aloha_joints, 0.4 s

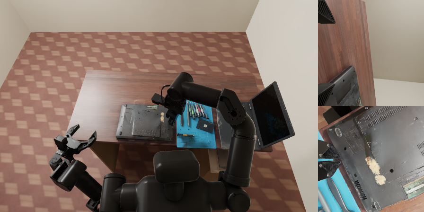R joints 54 -169 -67 -81 -129 78 -7, 416 -29 73, 1 -1 -100, 86 -51 1, 3. L joints -2 8 58 -138 -11 54 -89, 378 438 122, 90 -36 -25, -38 -93 -1, 103. Camera -91 44 1098, 52 0 -85, -1 -100 -1
[-0.040, 0.141, 1.013, -2.411, -0.197, 0.940, -1.560, 1.00, 0.950, -2.949, -1.161, -1.422, -2.257, 1.367, -0.116, 0.03]

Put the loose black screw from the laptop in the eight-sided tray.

[-0.040, 0.141, 1.013, -2.411, -0.197, 0.940, -1.560, 1.00, 0.879, -2.732, -1.114, -1.708, -2.193, 1.312, -0.085, 0.00]
